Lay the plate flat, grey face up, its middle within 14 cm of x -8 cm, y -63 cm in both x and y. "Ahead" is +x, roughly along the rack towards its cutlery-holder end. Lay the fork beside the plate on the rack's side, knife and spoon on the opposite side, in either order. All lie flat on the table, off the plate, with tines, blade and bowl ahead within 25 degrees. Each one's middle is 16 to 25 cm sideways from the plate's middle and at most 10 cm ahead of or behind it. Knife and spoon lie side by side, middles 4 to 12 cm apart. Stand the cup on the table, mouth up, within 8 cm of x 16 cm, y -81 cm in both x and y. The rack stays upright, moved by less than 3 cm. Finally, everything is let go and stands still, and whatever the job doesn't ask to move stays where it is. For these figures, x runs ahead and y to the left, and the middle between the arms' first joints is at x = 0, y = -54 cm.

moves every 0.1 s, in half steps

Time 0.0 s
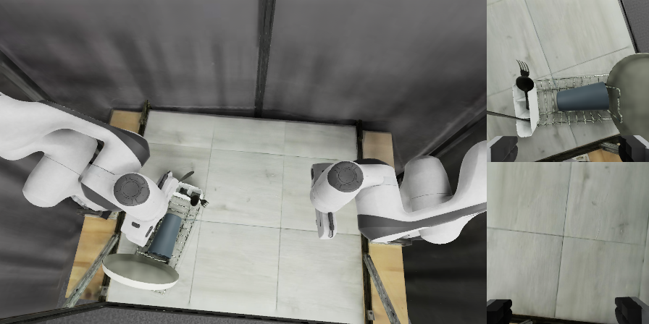C570 R561736297503600500495500600079e676653304 L446737291497600502460500408079e342654339

L495504486492498504494
L488506473485496509494
L479512451471492514491
L474518433463490520494
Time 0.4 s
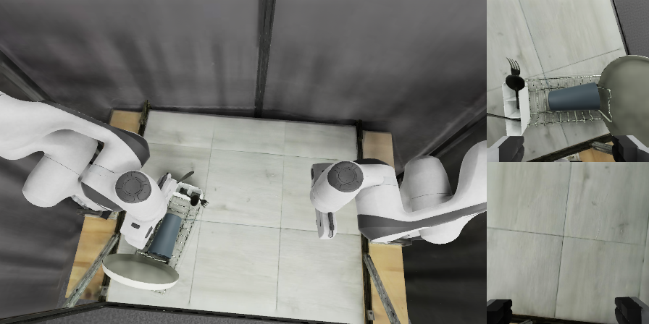C570 R561736297503600500495500600078e676653304 L445737287494600494463492408063e343653339

L469524424455490523486
L469528422453490523500
L467532422453490523485
L467532422453488523500
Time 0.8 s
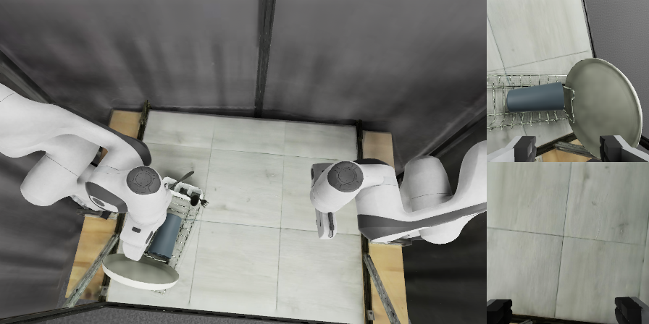C570 R561736297503600500495500600078e676653304 L440739275483594471471467410044e347653342

L465532422453488523486
L465530422453488523500
L467530424453488523495
L470528430457490521500
